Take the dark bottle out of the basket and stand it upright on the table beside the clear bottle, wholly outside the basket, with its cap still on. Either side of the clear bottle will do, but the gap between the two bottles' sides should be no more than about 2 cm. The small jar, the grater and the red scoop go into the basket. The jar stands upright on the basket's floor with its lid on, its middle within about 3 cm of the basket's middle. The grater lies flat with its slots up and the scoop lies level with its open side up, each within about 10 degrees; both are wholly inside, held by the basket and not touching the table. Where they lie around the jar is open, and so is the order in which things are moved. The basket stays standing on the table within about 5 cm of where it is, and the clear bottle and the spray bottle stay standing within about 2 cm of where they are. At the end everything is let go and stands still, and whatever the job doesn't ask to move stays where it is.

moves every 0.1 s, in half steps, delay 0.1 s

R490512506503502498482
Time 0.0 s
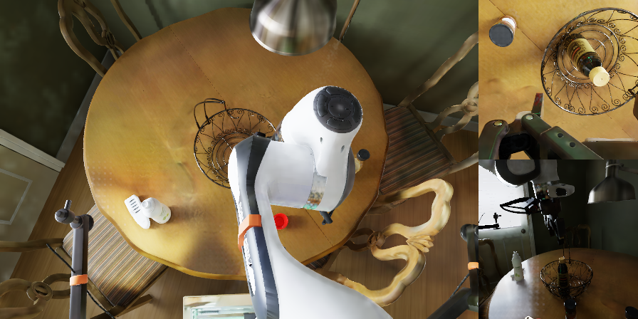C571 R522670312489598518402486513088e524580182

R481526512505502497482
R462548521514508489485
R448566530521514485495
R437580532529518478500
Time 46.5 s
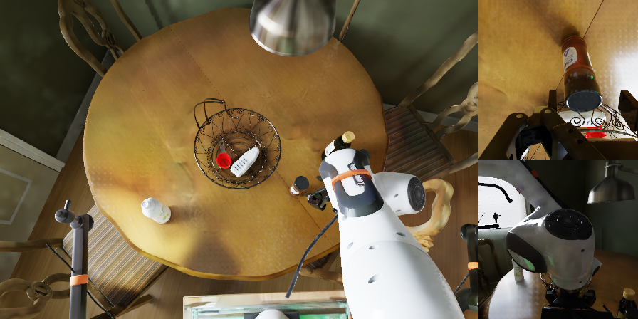C571 R556718302465590526439499421064e531581211

R485482509508494505500
R485480509508494505500
R484478508508494505500
R485480507508496505500
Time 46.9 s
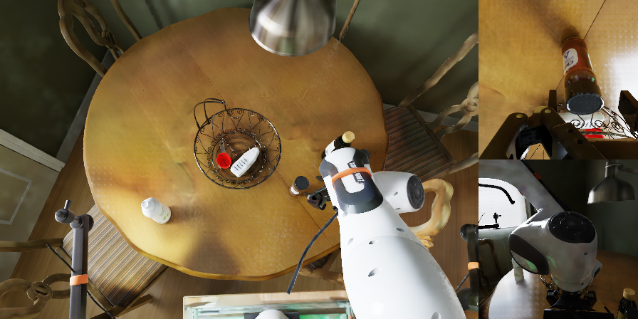C571 R556719303464590525441499419064e531581212

R488484503507498503500
R493486500
R495490496
R497494495
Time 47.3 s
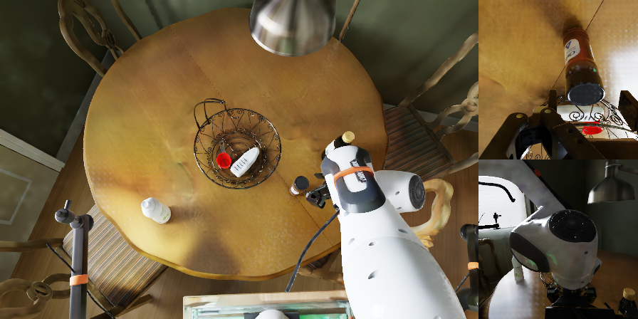C571 R554718304463589527442500419064e531581212

R497500492
R497502492
R499504494
R500502496
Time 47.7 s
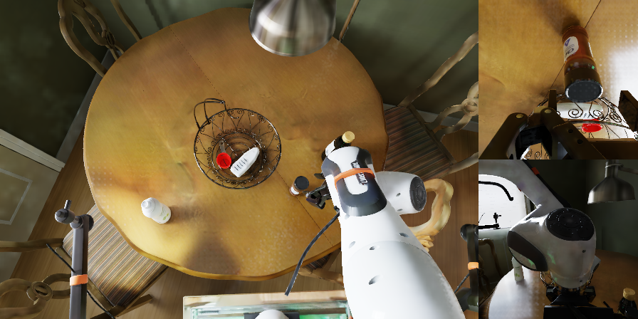C571 R554717303462588528442500419064e531581210

hold
hold
hold
hold
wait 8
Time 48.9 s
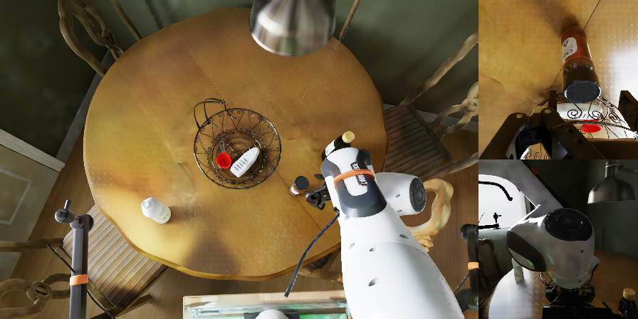C571 R554717303462588528442501419064e531581210

R494516506498500501516
R488530512498500501516
R481550519498500501513
R476570522498500501505
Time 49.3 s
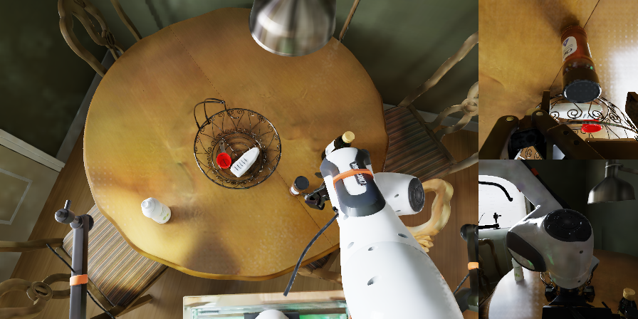C571 R553717303462588528442501419075e531581210

R475578525
R478578525
R485562526
R491548527
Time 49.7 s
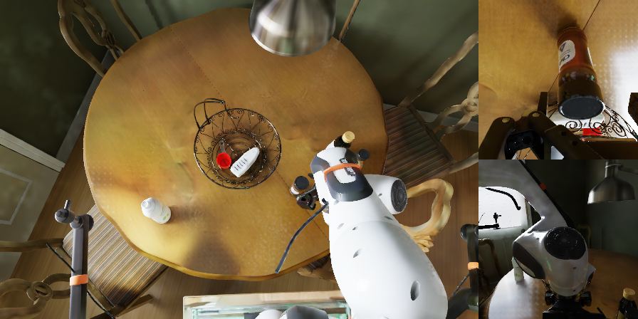C571 R549726305462588528441500419080e532583218

R497530525
R502520522
R503514520
R502510518
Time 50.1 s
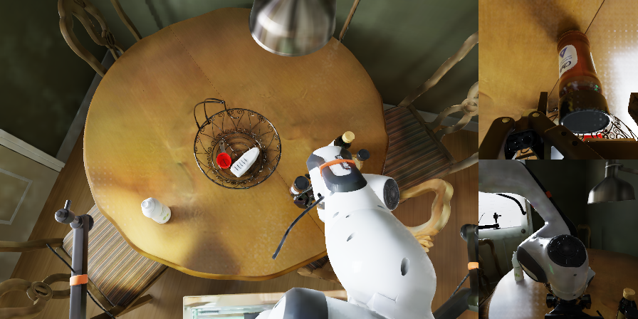C571 R548730306462589527441500419080e532584222

R501510516
R502510515
R501510513
R501510509
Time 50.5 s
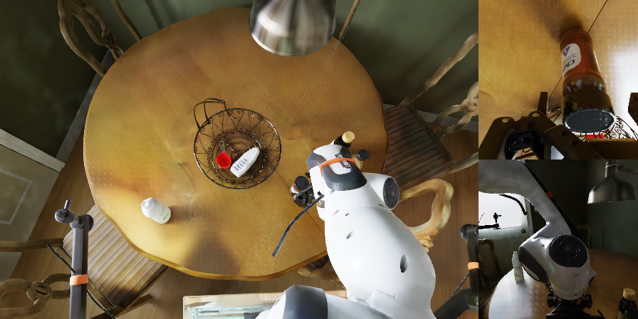C571 R548730307462588527442500419080e532585223

R501508506
R503504501
hold
R503496498
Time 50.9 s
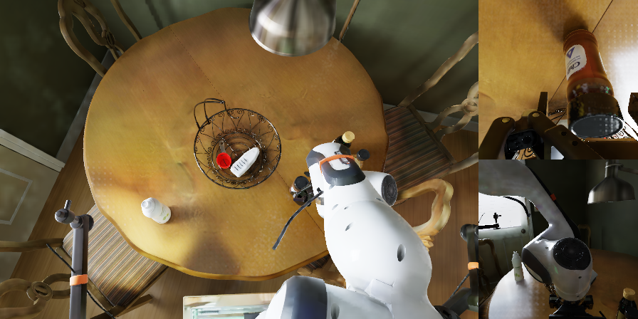C571 R548732308462589527442500419080e533586225

R501494497
R499494498
R499494498
R499494498
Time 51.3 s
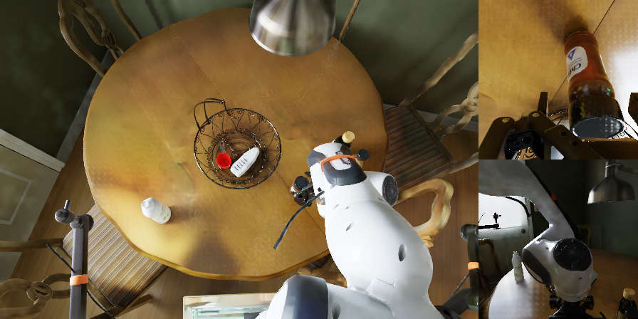C571 R548732308462588527442500419080e533586225

R499494498
R498496497
R498496497
R498496497
R498496497
R498496497
R498498497
R497500495
R497502495
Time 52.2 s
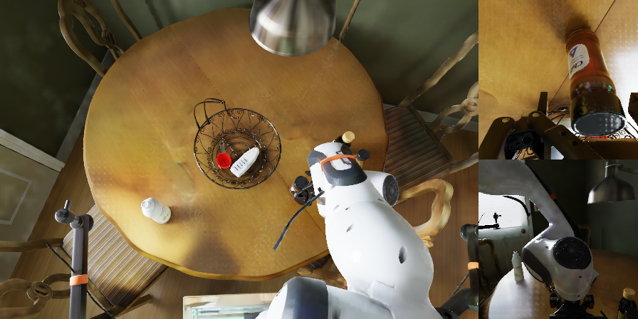C571 R548731308462588528442500419080e533585224

R497502495
hold
hold
hold
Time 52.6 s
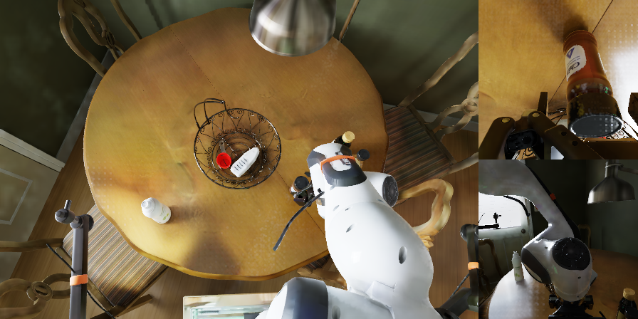C571 R548731308462588527442500419080e533585224

hold
R500500500500500500460
R498502501500500500460
R498502501500500500460
R498502501500500500460
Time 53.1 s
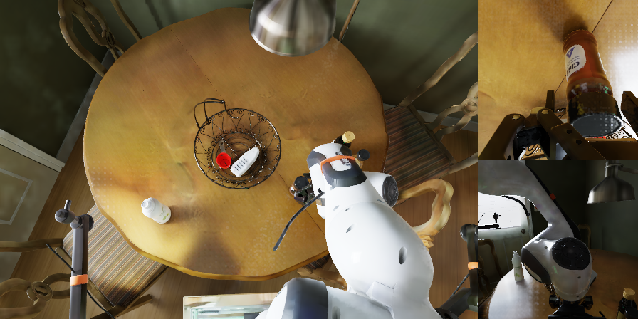C571 R548731308462588527442500419063e533585224

R500502500500500500460
R501502502500500500460
R501502502500500500460
R501502502500500500460
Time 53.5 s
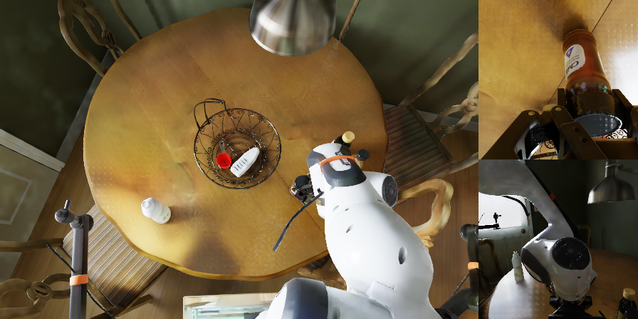C571 R548731308462588527442500419048e533585224

R501502502500500500460
hold
R498482504
R497460507
R486420516500504500490
R476384526
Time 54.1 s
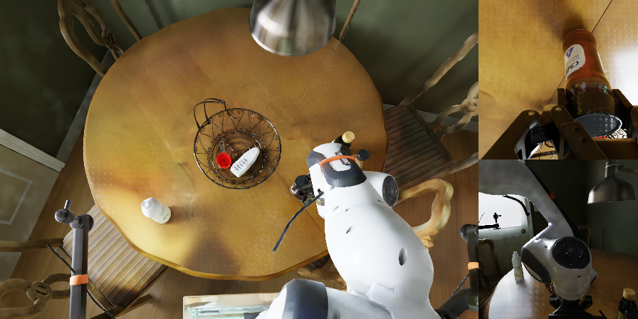C571 R548730308462588527442500419048e532585223

R463348535500508500490
R453328541500508500490
R441340546500510500490
R437360546498510501490
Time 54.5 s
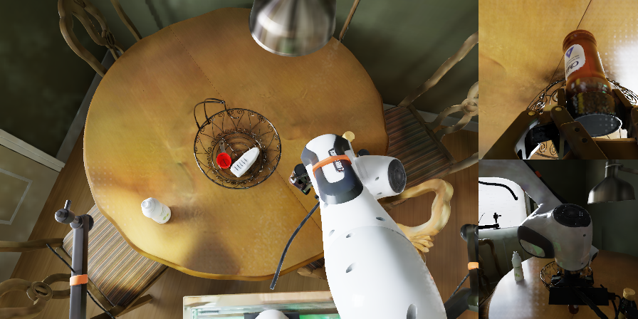C571 R545715313463588528440501420048e529581213

R427396552498508501490
R419426559496508500490
R406464572496508500490
R395490586496508500490
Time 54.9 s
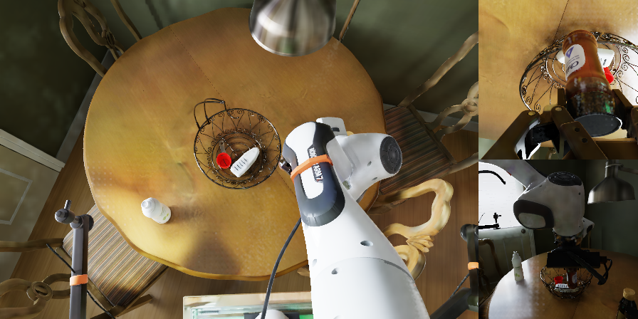C571 R532696321463588531437501423048e525580204

R391526598497510499490
R390554608497512499490
R392586614497512502490
R396608616497512502490
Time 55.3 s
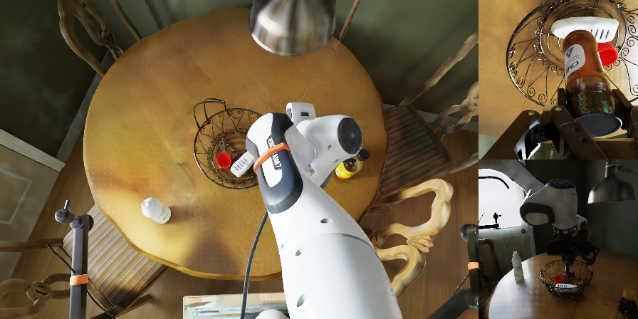C571 R518696330465588532435501424048e523580208

R405618608497512502490
R412620601498514501490
R426604581498512501490
R438590567501512502490
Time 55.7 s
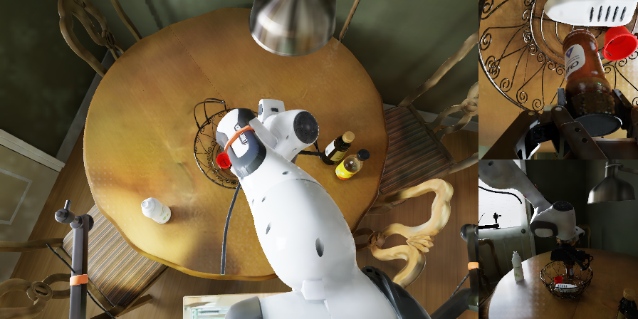C571 R502713342466589532432500427048e521587228

R455566545501510502490
R468550529501508502490
R480528522
R489512521
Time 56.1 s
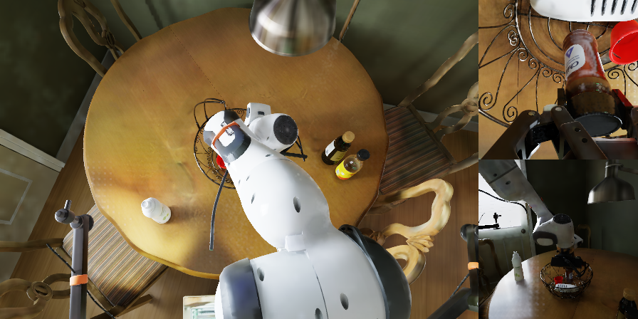C571 R495723346467589532430499429048e520592238

R492504521
R494500520
R494502520
R494502518
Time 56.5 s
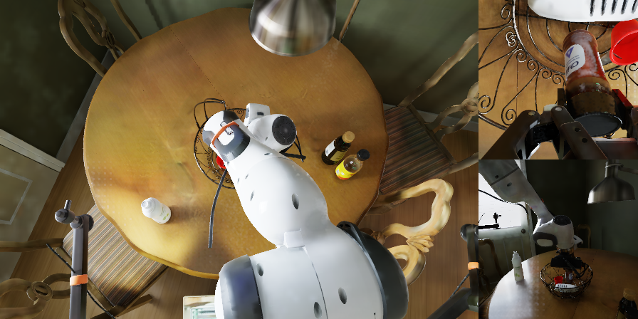C571 R495724346467589532429499430048e520593239

R493504516
R495506510
R497506507
R499504503
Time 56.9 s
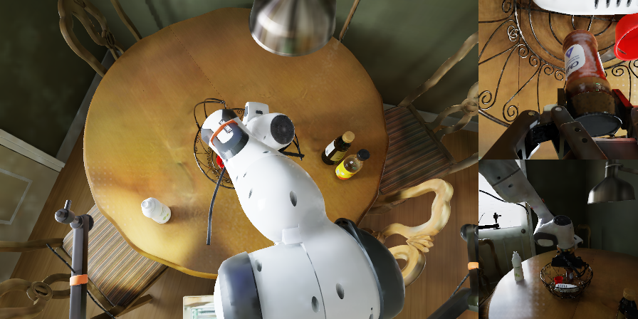C571 R494725348467588533429500430048e519593240

R503500501
R504498500
R503496498
R503496498
R502496496
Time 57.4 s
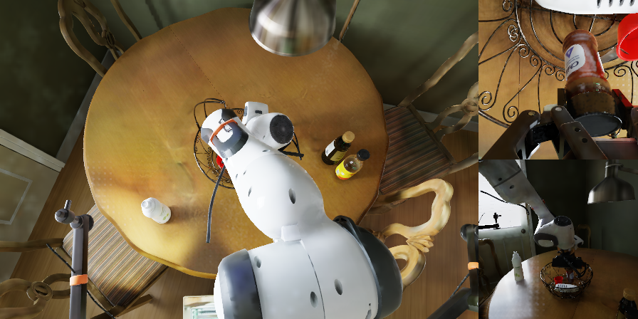C571 R494725348467588533429500430048e519594241

R501496497
R501496497
R500496496
R500496496
R498496497
R498496497
R500496496
R501498497
R501498497
R500500496
R500500496
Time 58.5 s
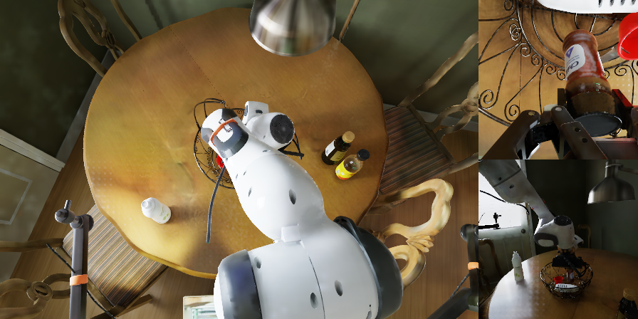C571 R494725349467588534429500430048e519594241

R500502496
R500508486
R501516476
R501522476
R502524480
R500516488
R501510497
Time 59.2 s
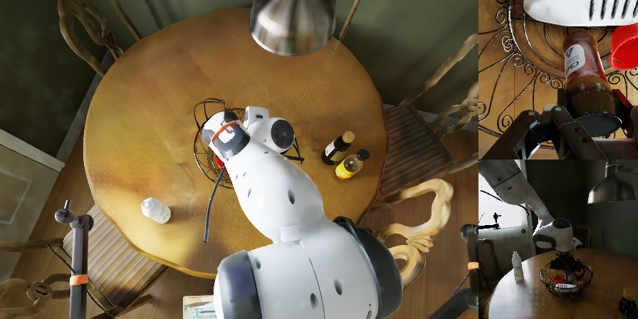C571 R494728345467589532429499430048e519594241

R502506503
R503506505
R503506505
R503506505
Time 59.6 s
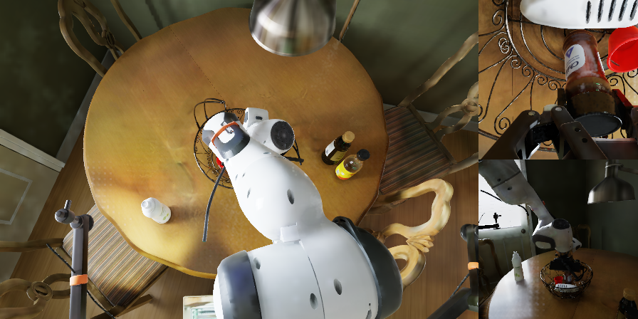C571 R494728345467589532429499429048e519594241

R502506503
R502506503
R502506503
R501506502
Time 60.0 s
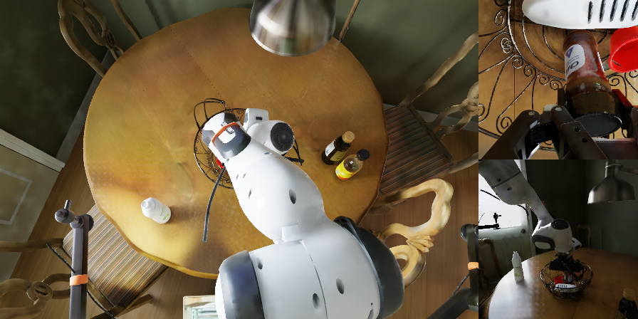C571 R494728345467588533429500430048e520594241

R499504503
R499504503
R499504503
R499504503
R499504503
R499504503
R499504503
R499504503
R499504503
R500504500
R500504500
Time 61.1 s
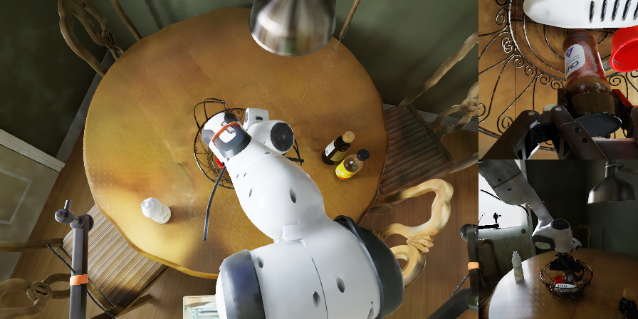C571 R494728345467588533429500430048e520594241

R500504500
R502504499
R501504497500500500524
R501502497500500500524
R504496495500500500524
